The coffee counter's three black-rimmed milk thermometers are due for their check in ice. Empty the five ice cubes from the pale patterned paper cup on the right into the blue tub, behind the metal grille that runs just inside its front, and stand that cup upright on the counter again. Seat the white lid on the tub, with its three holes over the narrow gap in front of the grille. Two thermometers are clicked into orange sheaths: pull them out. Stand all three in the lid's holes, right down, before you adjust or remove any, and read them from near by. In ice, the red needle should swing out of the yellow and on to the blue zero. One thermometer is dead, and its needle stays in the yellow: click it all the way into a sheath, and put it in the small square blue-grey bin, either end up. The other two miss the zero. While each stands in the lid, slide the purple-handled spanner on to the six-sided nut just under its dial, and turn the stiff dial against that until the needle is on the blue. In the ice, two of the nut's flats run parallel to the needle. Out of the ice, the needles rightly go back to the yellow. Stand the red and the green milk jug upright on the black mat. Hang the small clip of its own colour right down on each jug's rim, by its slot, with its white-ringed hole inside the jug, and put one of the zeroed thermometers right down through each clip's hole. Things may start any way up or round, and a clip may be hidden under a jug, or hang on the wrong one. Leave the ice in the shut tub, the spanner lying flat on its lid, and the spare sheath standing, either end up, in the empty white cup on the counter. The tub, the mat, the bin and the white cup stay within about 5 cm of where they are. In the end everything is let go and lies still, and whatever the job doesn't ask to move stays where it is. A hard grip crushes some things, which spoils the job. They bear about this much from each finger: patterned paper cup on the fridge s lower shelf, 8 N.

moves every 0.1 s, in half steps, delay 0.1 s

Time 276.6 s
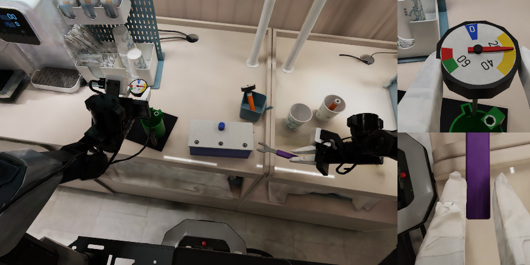C563 R571663312432570522532501595016 L461628347516531594599496485050

L510506501
L506502501
L504498502
L500496504
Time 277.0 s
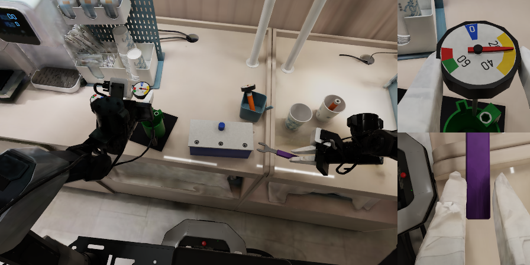C563 R571663312432570522532501595016 L462630347516531594599496484050

L500494504
L500494504
L500494504
L500496502
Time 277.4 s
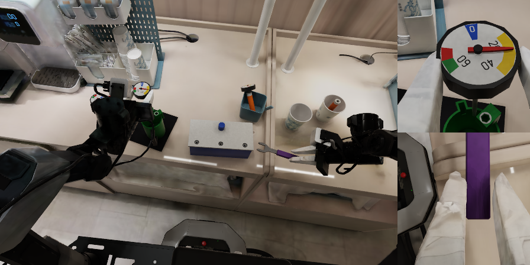C563 R571663312432570522532501595016 L462630347516530594599496484050

hold
hold
L506500501
L510504501498500500490
L514508500
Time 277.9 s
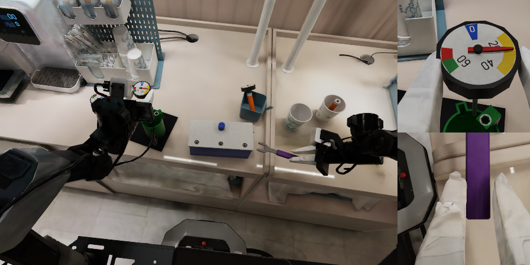C563 R571663312432570522532501595016 L463630347516530594599496485050

L514508500
L514510500498500498490
L514510500
L510506499
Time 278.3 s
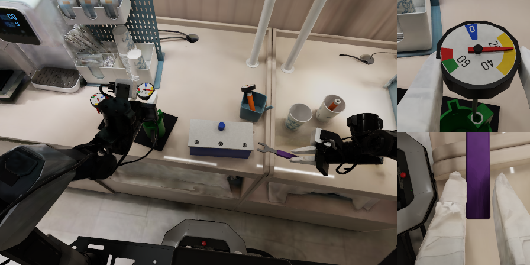C563 R571663312432570522532501595016 L465632348516532594599495485050

L506502499
hold
L500506500
L502512498
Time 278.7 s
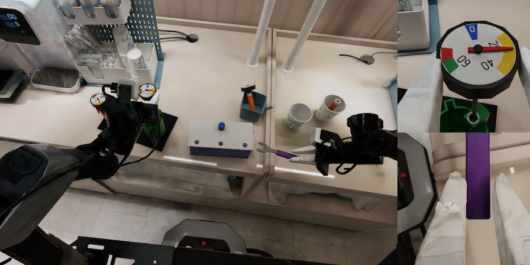C563 R571663312432570522532501595016 L466632348516531594599494485050

L502518498
L500514498
L498510498
L494508499
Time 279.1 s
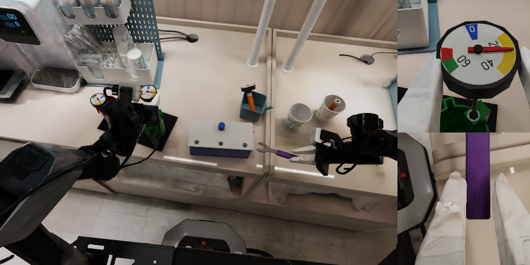C563 R571663312432570522532501595016 L466634348516531594599494485050

L498508496
L504508496
L506502499
L508500501
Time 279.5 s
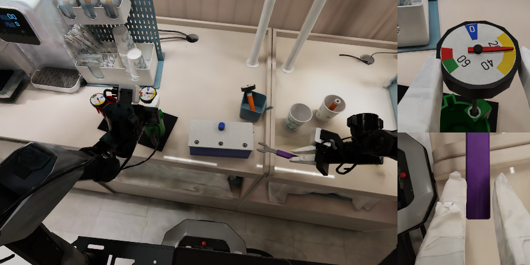C563 R571663312432570522532501595016 L466635347516531594599495485050

L507502505
L503502508
L499506506
L494506505
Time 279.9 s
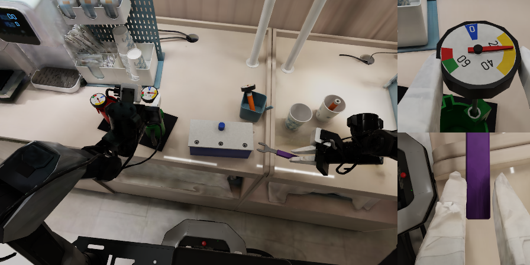C563 R571663312432570522532501595016 L466636348516531594599495485050

L492504501
L492502497
L496506496
L502510496
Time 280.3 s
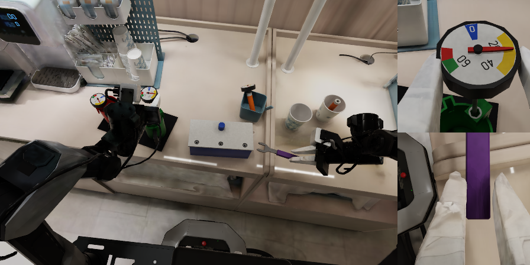C563 R571663312432570522532501595016 L466636348516531594599494485050

L504508498
L502512500
L502514500
L502518498
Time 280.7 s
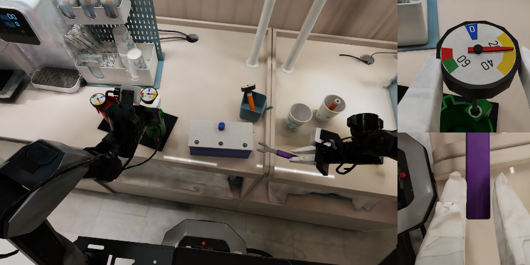C563 R571663312432570522532501595016 L466637348516531594599494485050

L502520498
L502512500
L502506500
hold
